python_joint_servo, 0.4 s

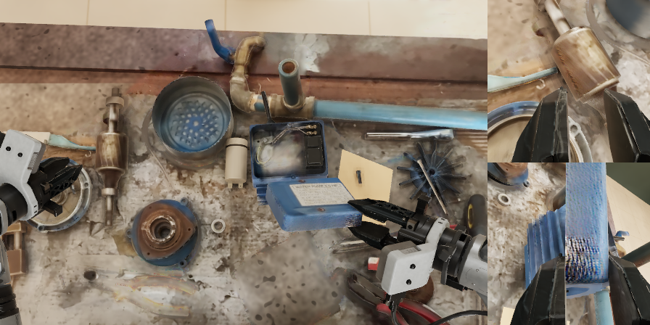R joints -22 -55 -11 -40 25 19 56, 252 -67 170, 39 86 -32, 74 -9 67, 23. L joints -32 87 -3 22 -47 48 -56, 325 328 90, 65 -39 -65, -41 -90 13, 20. Camera 109 7 862, 28 9 -96, 5 -100 -8
right.servo_j([-0.379, -0.968, -0.198, -0.695, 0.444, 0.324, 0.981])
right.gripper.move(0.023)
left.servo_j([-0.561, 1.522, -0.044, 0.385, -0.821, 0.842, -0.985])
left.gripper.move(0.020)

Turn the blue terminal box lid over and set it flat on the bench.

right.servo_j([-0.546, -1.061, -0.115, -0.766, 0.958, 0.923, 0.947])
right.gripper.move(0.000)
left.servo_j([-1.064, 1.402, -0.561, 0.690, -0.221, 0.425, -1.415])
